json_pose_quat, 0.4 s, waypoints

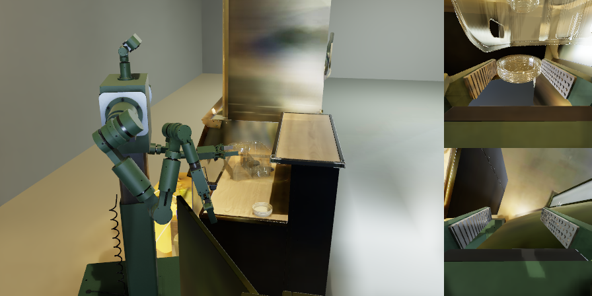R 316 -442 165, 28 -2 -96, 0 -100 2, 85. L 529 264 159, 100 -4 6, 4 100 4, 77. Camera 174 -1706 900, 13 93 -34, 99 -14 0
{"right": {"position": [0.316, -0.442, 0.165], "rotation": [0.011, 0.990, 0.002, 0.143], "gripper": 0.085}, "left": {"position": [0.529, 0.264, 0.159], "rotation": [0.727, 0.026, 0.686, -0.002], "gripper": 0.077}}

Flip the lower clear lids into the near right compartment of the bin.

{"left": {"position": [0.529, 0.264, 0.160], "rotation": [0.727, 0.027, 0.686, -0.002], "gripper": 0.085}}
